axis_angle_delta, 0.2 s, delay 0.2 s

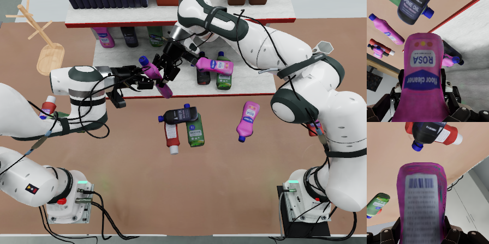R 383 125 274, -67 51 -54, -72 -60 34, 64. L 389 129 310, 39 -78 -49, 75 58 -33, 88. Camera -94 15 1044, 36 0 -93, 0 -100 0

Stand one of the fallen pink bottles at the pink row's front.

right rotation: 0.66 -0.52 0.54 0.2; gripper: 2.4
left position: 0.8 0.0 -0.1; rotation: -0.17 -0.59 0.79 0.5; gripper: 8.5
